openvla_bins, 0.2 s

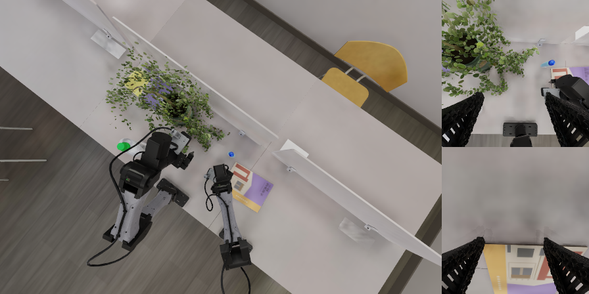R 6 195 921, -2 7 100, 51 -86 7, 93. L -157 1 644, 28 -30 91, 81 58 -6, 94. Camera 957, 0 -7 -100

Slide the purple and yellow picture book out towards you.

128 127 129 129 128 128 145 128 128 128 128 128 128 255
